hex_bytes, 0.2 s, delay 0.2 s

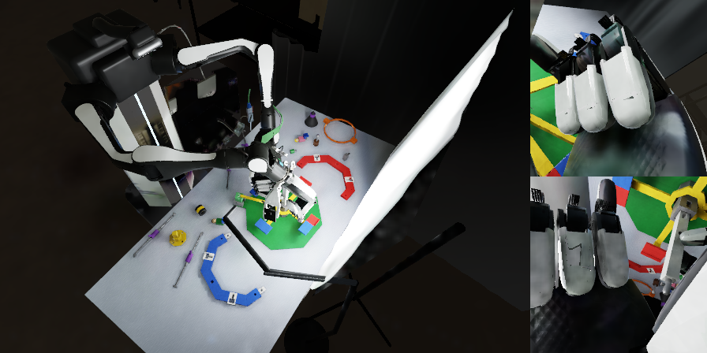R 61 813 366, -34 93 -14, -94 -35 -7, 95, tips 35 127 69, 35 6 77, 23 74 8, 39 72 -5, 53 72 -17. L 67 871 486, 65 50 -57, -66 -1 -75, 15, tips 31 -92 69, 31 -51 72, 20 -74 9, 32 -73 -5, 47 -73 -20. Camera 1024, 0 84 54, 100 0 0

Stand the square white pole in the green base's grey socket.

8008008008008008000008008008008008008008008008008008008008008008007C8800821800800800FFF800800800800800800800800800800800800800800800
